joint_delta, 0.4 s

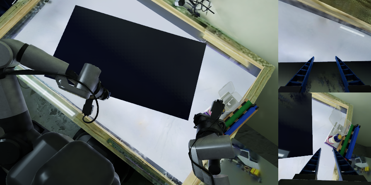R joints -112 -90 96 -109 100 -60 122, 497 -307 141, 57 -5 -82, 26 -93 24, 39. L joints 67 146 77 -129 -79 -64 -4, 288 178 19, -1 1 -100, -34 94 1, 70. Camera 249 -66 927, 18 9 -98, 60 -80 4

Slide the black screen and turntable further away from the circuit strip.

R501476500515490496535501 L502513503533506498520501
